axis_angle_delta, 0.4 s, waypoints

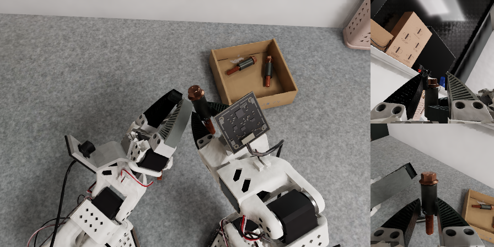R 153 -43 241, 78 42 -46, 53 -84 13, 18. L 146 -4 272, 68 -52 52, -73 -45 51, 21. Camera -2 -6 557, 40 -2 -92, 1 -100 2

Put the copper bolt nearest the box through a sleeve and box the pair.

right position: 0.0 0.0 0.0; rotation: 0.22 -0.10 0.97 0.1; gripper: 0.0
left position: -0.4 1.3 0.6; rotation: 0.07 0.08 0.99 2.1; gripper: 2.2
